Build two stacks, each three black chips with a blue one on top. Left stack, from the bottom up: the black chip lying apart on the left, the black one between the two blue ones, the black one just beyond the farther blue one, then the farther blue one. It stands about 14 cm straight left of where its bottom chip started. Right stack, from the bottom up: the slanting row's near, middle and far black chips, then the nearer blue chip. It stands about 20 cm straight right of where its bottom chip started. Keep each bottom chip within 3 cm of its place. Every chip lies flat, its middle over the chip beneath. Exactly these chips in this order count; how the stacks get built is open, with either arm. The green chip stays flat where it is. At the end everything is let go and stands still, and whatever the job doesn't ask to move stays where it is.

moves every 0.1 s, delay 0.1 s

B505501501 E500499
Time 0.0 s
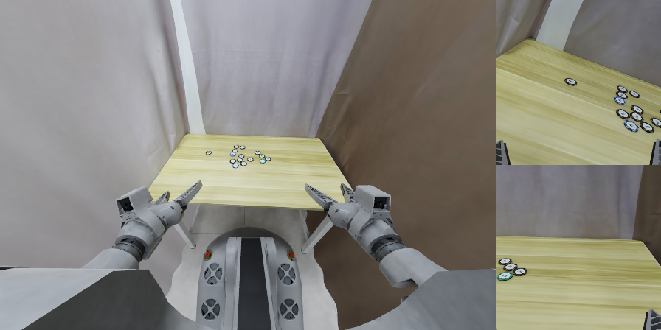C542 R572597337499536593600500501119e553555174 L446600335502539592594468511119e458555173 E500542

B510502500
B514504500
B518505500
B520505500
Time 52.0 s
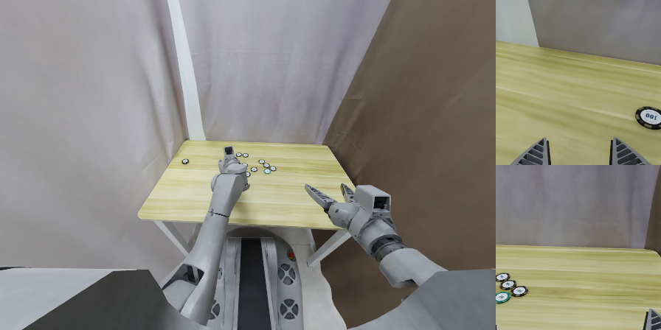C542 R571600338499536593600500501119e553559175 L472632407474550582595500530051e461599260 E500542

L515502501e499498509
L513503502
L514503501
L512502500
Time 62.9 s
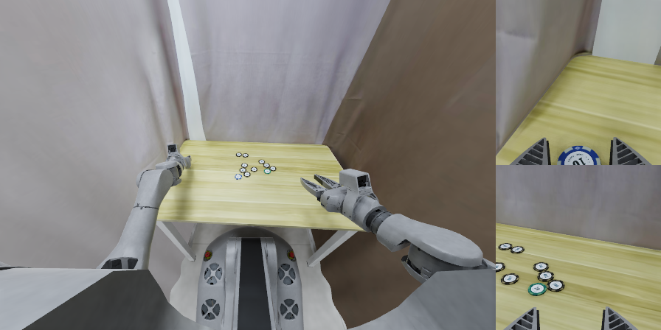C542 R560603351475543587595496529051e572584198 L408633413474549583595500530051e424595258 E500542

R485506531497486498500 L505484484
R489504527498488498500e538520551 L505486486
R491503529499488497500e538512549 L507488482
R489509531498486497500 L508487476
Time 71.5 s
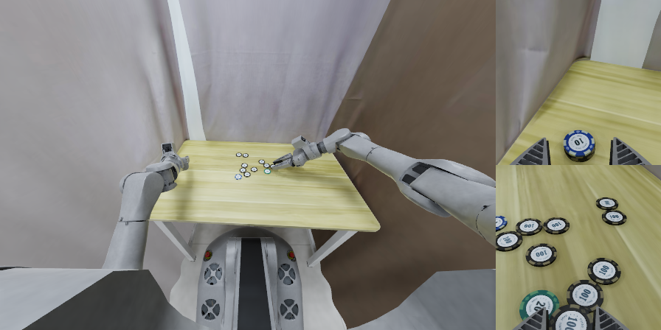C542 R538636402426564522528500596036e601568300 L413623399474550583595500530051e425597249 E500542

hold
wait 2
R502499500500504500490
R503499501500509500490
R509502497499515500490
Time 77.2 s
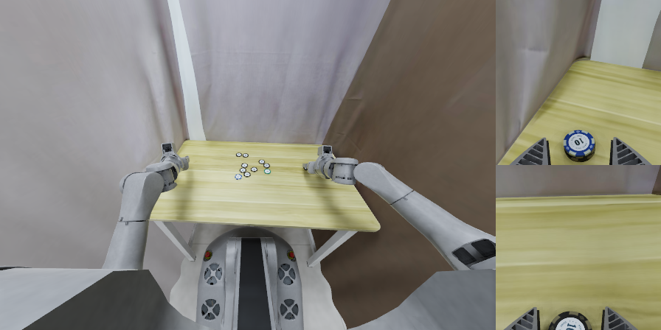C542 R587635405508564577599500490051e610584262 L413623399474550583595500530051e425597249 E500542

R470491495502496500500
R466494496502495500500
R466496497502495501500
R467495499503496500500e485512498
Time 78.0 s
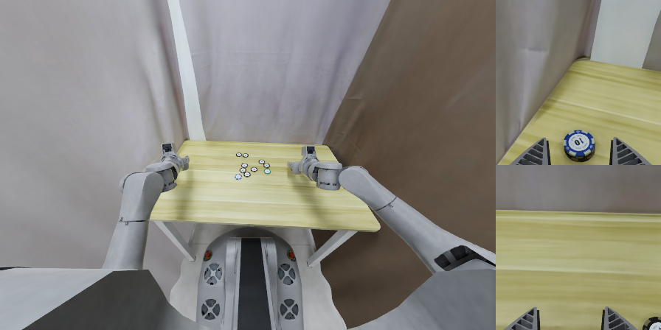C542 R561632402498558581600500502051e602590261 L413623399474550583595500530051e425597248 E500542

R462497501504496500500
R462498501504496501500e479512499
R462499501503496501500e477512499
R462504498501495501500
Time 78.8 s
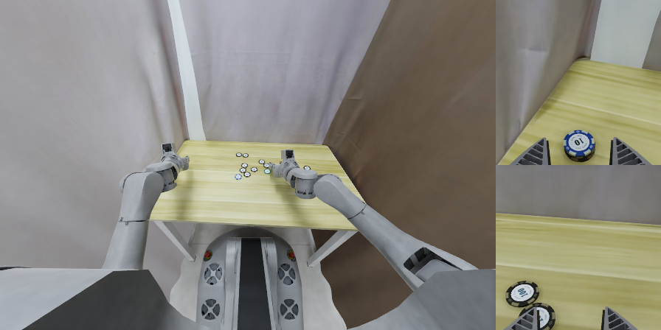C542 R538632402490552585599500511051e593595261 L413623399474550583595500530051e425597248 E500542

R487501502e489504499
R488501501501499500500e489505498
R493504499
R495507499500498500500
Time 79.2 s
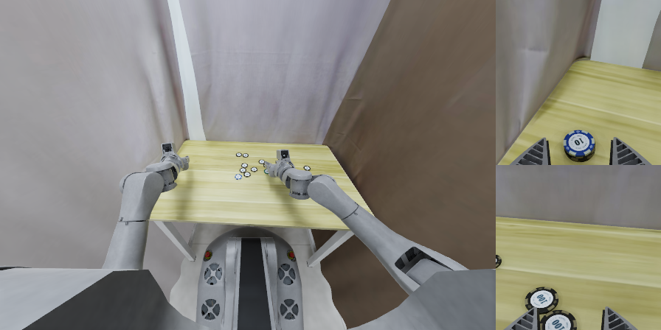C542 R533632403488551585599500513051e590596261 L413623399474550583595500530051e425597248 E500542

R495506500
R496506501
R495504502
R495503503501499500500
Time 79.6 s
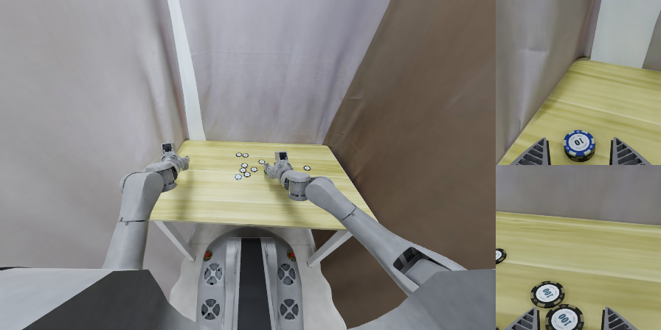C542 R532634403487551585599500515051e589596261 L413623399474550583595500530051e425597248 E500542

R495503502
R497502501
hold
hold
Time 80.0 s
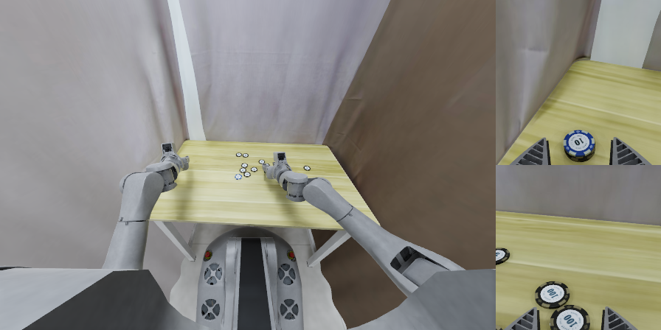C542 R530635404487550586599500515051e588596261 L413623399474550583595500530051e425597248 E500542

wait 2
R499502503
R498503507
R499502508
R499503508500499500500
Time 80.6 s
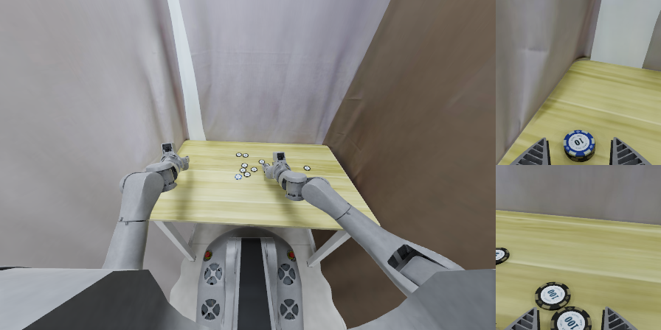C542 R530636406487550586599500515051e588596263 L413623399474550583595500530051e425597248 E500542

R499505507
R499506506
R499503503
R500503502
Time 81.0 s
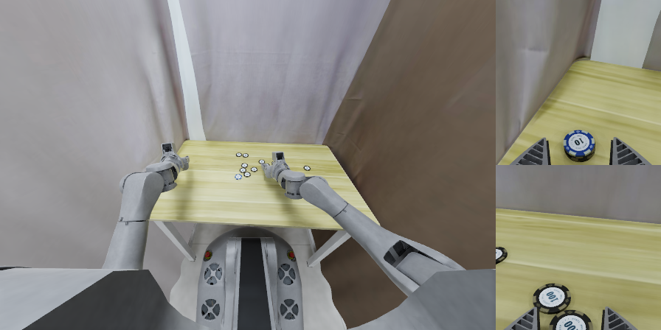C542 R529638408486550585599500516051e587596264 L413623399474550583595500530051e425597248 E500542

R500504501
R500504501
R499504501
R499504500
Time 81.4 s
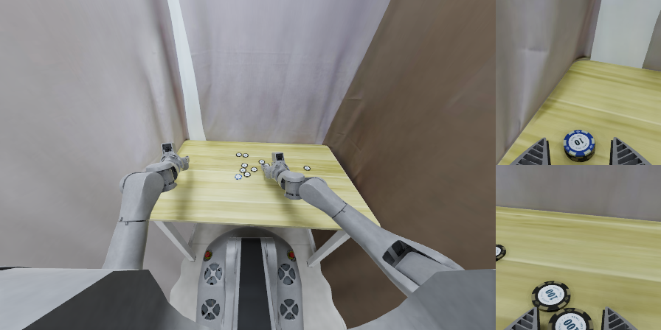C542 R529640408486550585599500516051e587596264 L413623399474550583595500530051e425597248 E500542

R500503500
R500503500
R500503499
R500503499
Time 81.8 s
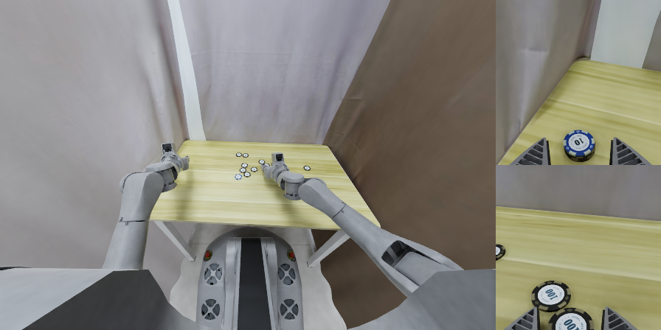C542 R529640409486550586599500516051e586596264 L413623399474550583595500530051e425597248 E500542

R500503499
R500503498
R500503498
R500503498
R500503498
R500503498
R500503499
R500503499
R500502499499500500478
R500502499499500500478
R500503499499500500489
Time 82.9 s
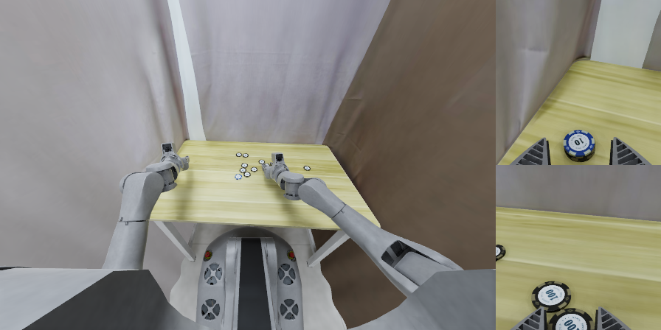C542 R529640409486550586599500516036e586596264 L413623399474550583595500530051e425597249 E500542

R501503499499500500493
R501503499499500500493
R501503499499500500493
R501494499
R501485499
R501486500
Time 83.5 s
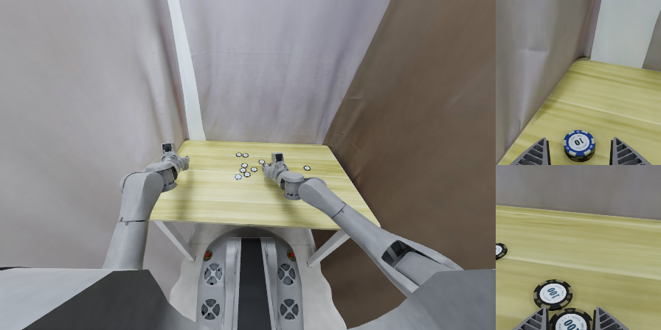C542 R529638408486551585599500517036e586596264 L413623399474550583595500530051e425597249 E500542

R501492502
R502497502
R502497502
R502497502
R502497502
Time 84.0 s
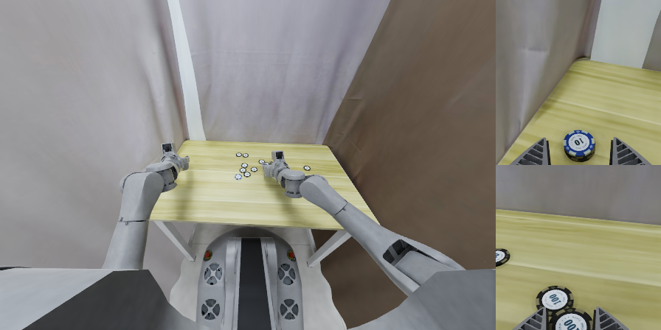C542 R529637408486551585599500517036e587596265 L413623399474550583595500530051e425597249 E500542

R501498502
hold
hold
hold
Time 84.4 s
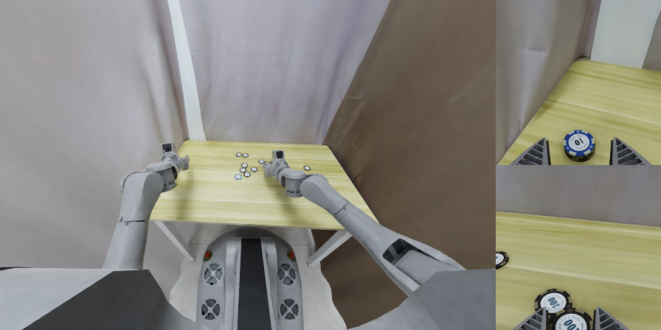C542 R529636408486550585599500516036e587596265 L413623399474550583595500530051e425597249 E500542

hold
R510496499500501500490
R520493498500503500490
R530494496500504500490
R533497494499505500490
R530499494499504500490
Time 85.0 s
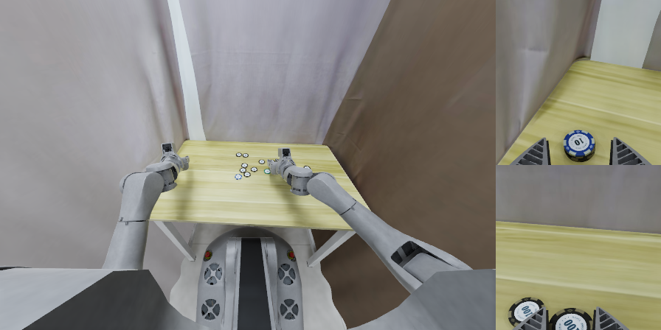C542 R540632409491550586599500510036e591595263 L413623399474550583595500530051e425597248 E500542

R529500494499503500490
R533500494500504500490
R535500494500504499490e508499486
R521502495
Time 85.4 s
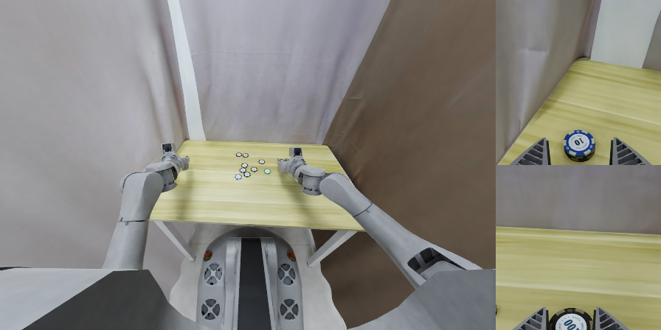C542 R554630408496550587600501505036e595594260 L413623399474550583595500530051e425597249 E500542

R521504494499502500490
R530502495500503500490
R536502495500504500490
R522503495
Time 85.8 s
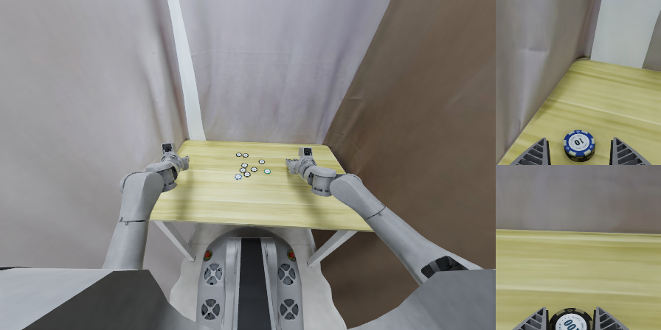C542 R565630407500550587600500500036e598593256 L413623399474550583595500530051e425597249 E500542

R522504495499503500490
R529504496500503500490
R535505496500504500490
R523506495e502500491
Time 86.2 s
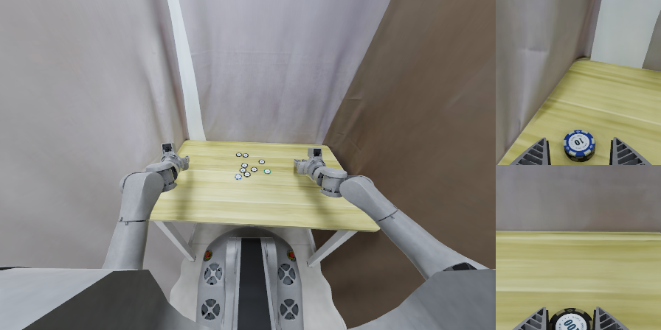C542 R577631406504550587600500496036e601592254 L413623399474550583595500530051e425597248 E500542

R518508496499502500490
R518510496499503500490
R520509496500503500490
R516506498
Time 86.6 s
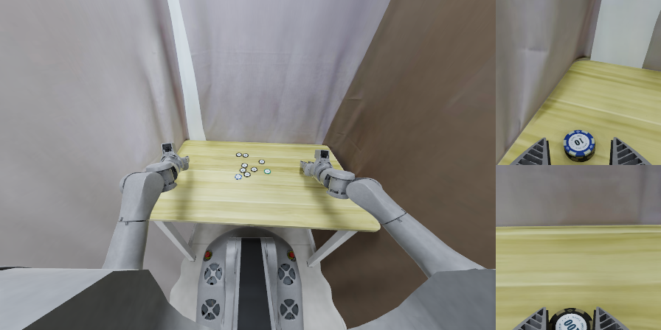C542 R583632405506550586600501493036e602591252 L413623399474550583595500530051e425597249 E500542

R512509498500502499490
R509509499
R505509498
R502508498500501500490
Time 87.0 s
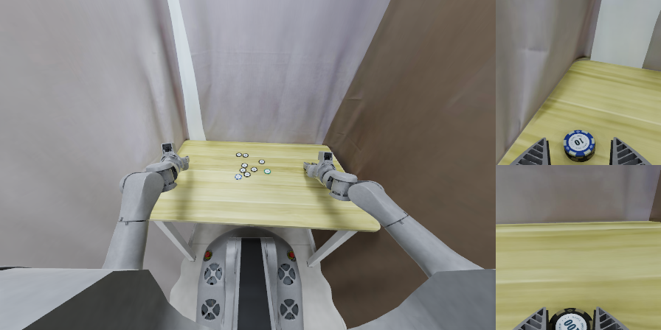C542 R588635405508550586599500490036e602591250 L413623399474550583595500530051e425597249 E500542

R500508498
R499508499
R499507499
R498506499
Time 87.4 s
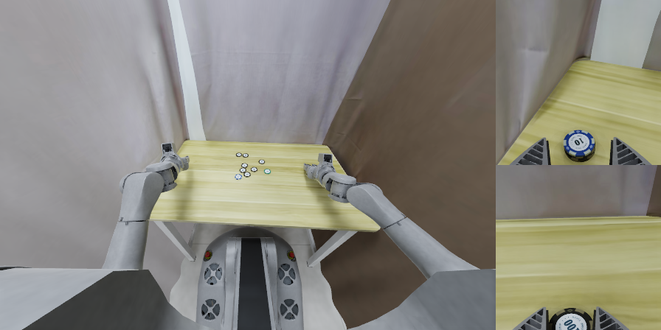C542 R588637405509550586599500489036e601592250 L413623399474550583595500530051e425597249 E500542

R498506499
R498505499
R498503499
R498502499
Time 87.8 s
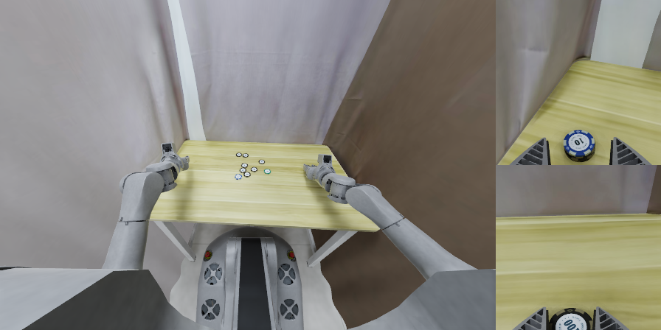C542 R588638405509550586599500489036e601592250 L413623399474550583595500530051e425597248 E500542

R498502499
R498502499
R499502499
hold
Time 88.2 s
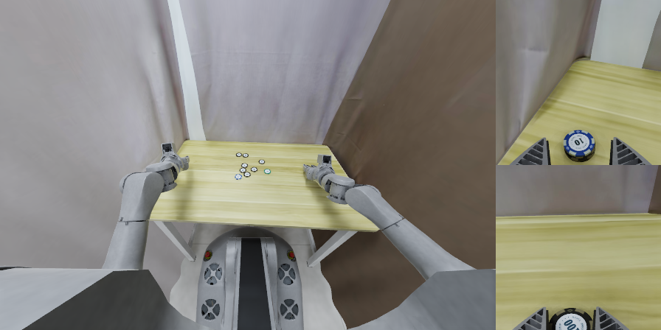C542 R588639405509550586599500489036e601592250 L413623399474550583595500530051e425597249 E500542

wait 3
R500500500500500500517
R500500500500500500517
R500500500500500500513
hold
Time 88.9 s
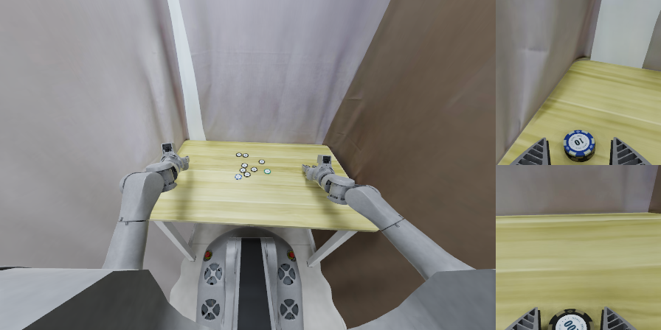C542 R588639405509550586599500489051e601592249 L413623399474550583595500530051e425597248 E500542

hold
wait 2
R500494499
R501488497
R493485498500499500500
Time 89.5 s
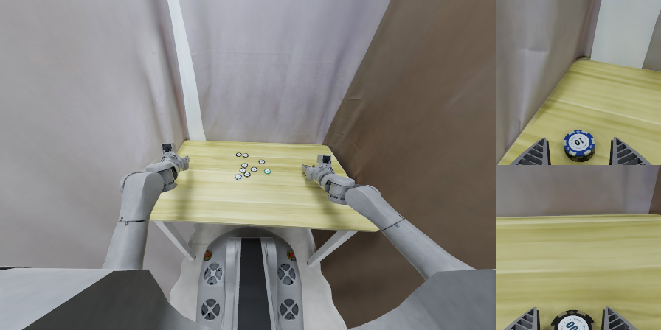C542 R588636404509550586599500489051e601592250 L413623399474550583595500530051e425597249 E500542

R483487500499497500500
R472489503499496500500
R465490504500495500500
R469492504500496500500
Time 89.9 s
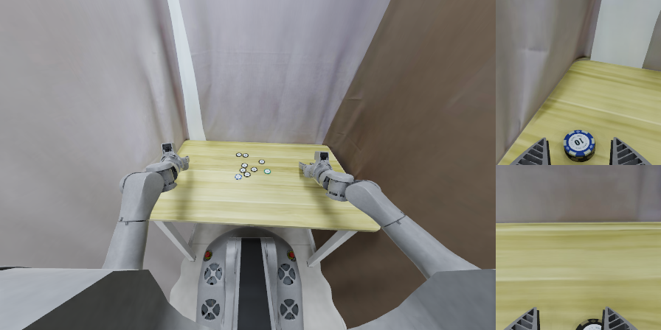C542 R580633404506551586600500493051e601592251 L413623399474550583595500530051e425597248 E500542

R470493505500496500500
R466494506501496500500
R467494506501496500500e485507509
R467494506500496500500
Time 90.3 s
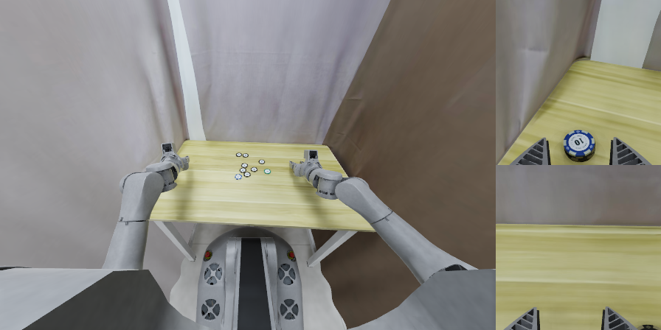C542 R567632405501550586600500499051e597593254 L413623399474550583595500530051e425597248 E500542

R463496505500496500500
R467495506501496500500
R468496507501496500500
R466498507500496500500
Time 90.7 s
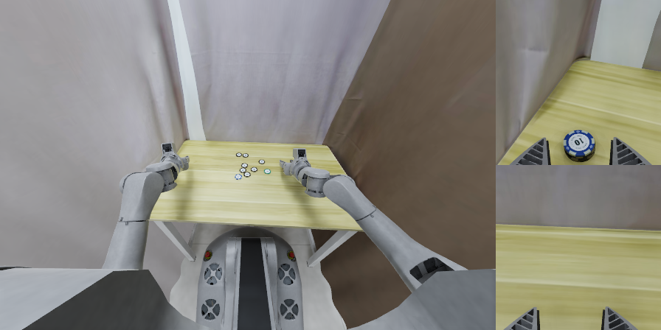C542 R551632406495550586600500506051e591596258 L413623399474550583595500530051e425597248 E500542

R467498507500497500500
R469498508500497500500
R468500508500496500500
R470500508501497499500
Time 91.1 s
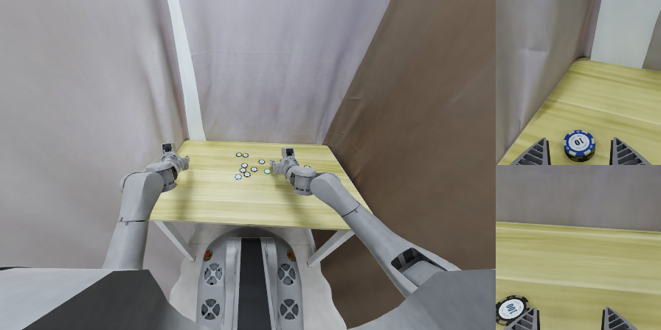C542 R539632408491551586599501510051e586597262 L413623399474550583595500530051e425597248 E500542

R482499505e486503506
R486498506500498500500
R486501505
R486502506500498500500
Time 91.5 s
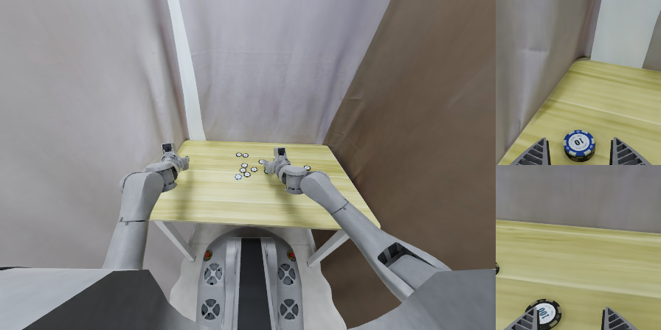C542 R530633410488551585599500514051e582597264 L413623399474550583595500530051e425597248 E500542

R488501505
R491499505501498500500
R494498504
R497499504
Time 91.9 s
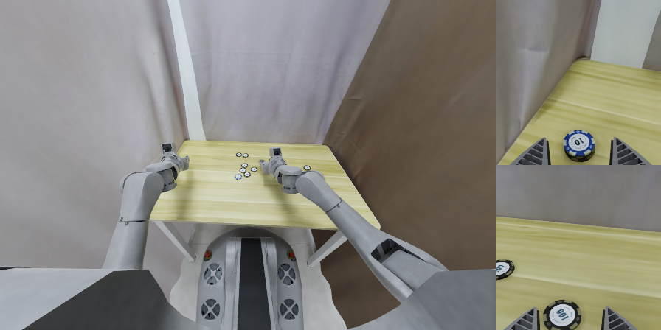C542 R526634410486551585599500516051e580597266 L413623399474550583595500530051e425597248 E500542

R497500505
R496500505
R496500505500499500500
R496500505
